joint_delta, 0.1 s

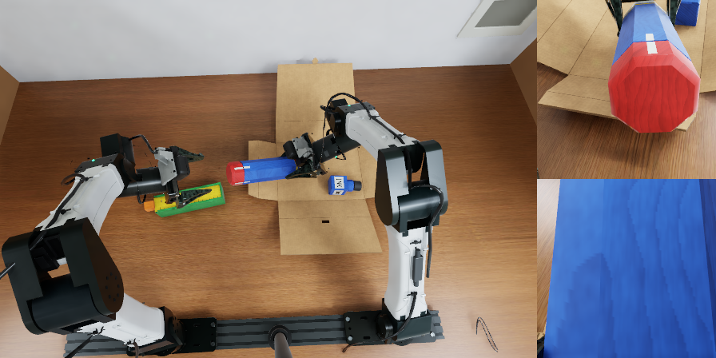R joints 9 136 99 -65 -64 -103, 386 -34 75, -22 88 -43, 97 24 0, 53. L joints 13 103 64 -46 68 91, 347 168 141, 24 -90 -37, -97 -22 -9, 82. Camera 68 20 797, 37 -1 -93, -4 -100 -1

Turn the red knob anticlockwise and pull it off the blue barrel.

R500500500500500500459 L437476416688519315501
